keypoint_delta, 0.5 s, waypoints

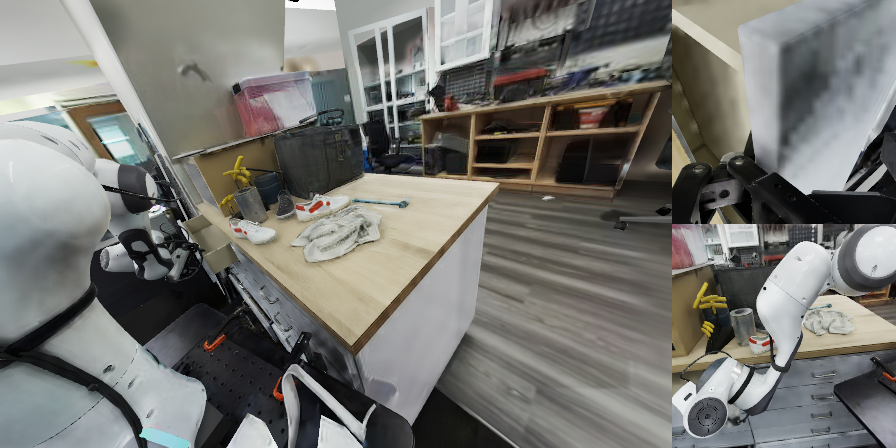R -764 478 814, 19 64 75, -53 71 -47, 88. Camera 379, -11 47 88, 98 22 0

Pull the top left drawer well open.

R439502424498517492501504489
